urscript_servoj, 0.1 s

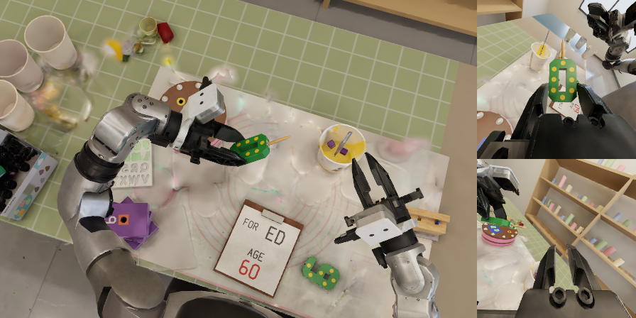R joints -13 -52 -16 -45 36 32 20, 298 -109 251, 78 62 0, 52 -65 55, 17. L joints -55 59 -11 -1 -62 72 -58, 280 73 180, 8 -91 -41, -85 -28 45, 42. Camera 78 9 924, 24 8 -97, 31 -95 0
servoj([-0.2346, -0.9103, -0.2755, -0.7875, 0.6284, 0.5546, 0.3418]) # right
rq_move(203) # right
servoj([-0.9686, 1.0335, -0.1854, -0.0231, -1.0746, 1.2526, -1.0043]) # left
rq_move(124) # left

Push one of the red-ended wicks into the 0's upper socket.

servoj([-0.0566, -0.7801, -0.3793, -0.8931, 0.7895, 0.7685, 0.1321]) # right
rq_move(199) # right
rq_move(255) # left
